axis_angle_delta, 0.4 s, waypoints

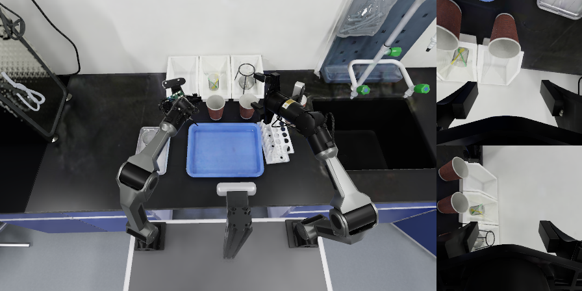R 380 -100 417, 77 54 -33, 42 -5 91, 85. L 478 179 246, 68 18 -71, -26 97 0, 85. Camera -144 33 1047, 46 -1 -89, -2 -100 0

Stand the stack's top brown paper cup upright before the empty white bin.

right rotation: 0.92 -0.09 -0.38 0.1; gripper: 8.6
left position: 0.4 -0.6 0.4; rotation: 0.09 -0.64 -0.76 1.6; gripper: 8.6
